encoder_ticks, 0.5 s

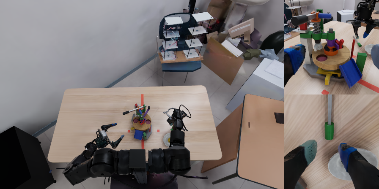R joints 27 10 7 57 12 -38 -81, 301 -225 55, -1 2 -100, -75 -66 -1, 32. L joints 11 -53 28 78 -15 -33 -57, 234 138 204, 54 -84 6, -84 -54 0, 83. Camera -131 -18 1224, 52 1 -86, -2 -100 -2
2354,2166,2133,2693,2186,1618,1121,32,2177,1445,2369,2940,1877,1675,1395,83

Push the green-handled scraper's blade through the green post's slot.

2361,2146,2164,2614,2210,1632,1221,32,2177,1444,2369,2940,1877,1675,1395,84
